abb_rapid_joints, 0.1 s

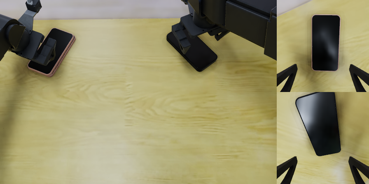R joints -76 23 101 -53 -92 -14 74, 570 -207 79, -7 -5 -100, 29 -96 3, 99. L joints 54 -28 -52 58 53 -9 -68, 601 228 77, 30 -15 -94, -49 -87 -1, 98. Camera 117 14 760, 43 -5 -90, -12 -99 0
T_ROB_R: MoveAbsJ [-76.2,22.8,100.6,-53.5,-92.5,-14.5,74.3], vmax, fine, tool0;
T_ROB_R: g_MoveTo 98.5;
T_ROB_L: MoveAbsJ [53.6,-28.4,-52.0,58.5,53.0,-8.9,-68.0], vmax, fine, tool0;
T_ROB_L: g_MoveTo 98.2;

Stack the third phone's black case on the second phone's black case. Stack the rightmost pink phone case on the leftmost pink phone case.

T_ROB_R: MoveAbsJ [-77.0,25.2,99.9,-61.3,-93.4,-20.7,74.7], vmax, fine, tool0;
T_ROB_R: g_MoveTo 99.7;
T_ROB_L: MoveAbsJ [52.1,-31.2,-51.0,65.0,53.7,-7.5,-69.2], vmax, fine, tool0;
T_ROB_L: g_MoveTo 99.6;
